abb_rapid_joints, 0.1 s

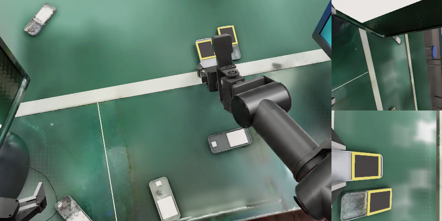R joints -42 -8 42 -36 -46 22 -15, 647 -165 28, 70 2 -71, 3 -100 0, 49. L joints 22 9 25 -151 -12 69 -50, 363 332 272, 79 -22 -57, -28 -96 -1, 107. Camera 134 69 1131, 34 -7 -94, -19 -98 0
T_ROB_R: MoveAbsJ [-42.3,-7.6,41.7,-35.8,-45.7,22.0,-15.3], vmax, fine, tool0;
T_ROB_R: g_MoveTo 49.4;
T_ROB_L: MoveAbsJ [22.2,9.5,25.1,-151.3,-12.1,69.3,-50.2], vmax, fine, tool0;
T_ROB_L: g_MoveTo 106.6;

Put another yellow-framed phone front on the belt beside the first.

T_ROB_R: MoveAbsJ [-44.2,-5.5,42.1,-30.3,-44.8,20.1,-13.5], vmax, fine, tool0;
T_ROB_R: g_MoveTo 37.6;
